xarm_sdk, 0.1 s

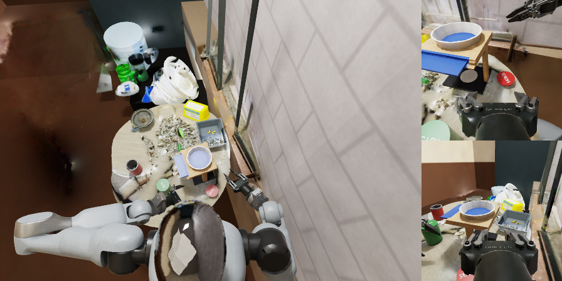R 347 -131 210, 75 55 -37, 59 -81 0, 37. L 270 71 110, 43 -64 -64, -83 -56 0, 87. Camera -13 -34 1281, 45 -1 -89, -2 -100 1
right.set_servo_cartesian([346.6, -131.4, 209.5, -179.5, -68.1, 35.5])
right.set_gripper_position(307)
left.set_servo_cartesian([270.1, 71.5, 110.3, 179.8, -50.5, -55.8])
left.set_gripper_position(728)

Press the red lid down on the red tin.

right.set_servo_cartesian([346.6, -131.4, 209.5, -179.6, -68.1, 35.6])
right.set_gripper_position(304)
left.set_servo_cartesian([267.5, 45.0, 91.5, 179.4, -50.7, -54.7])
left.set_gripper_position(732)
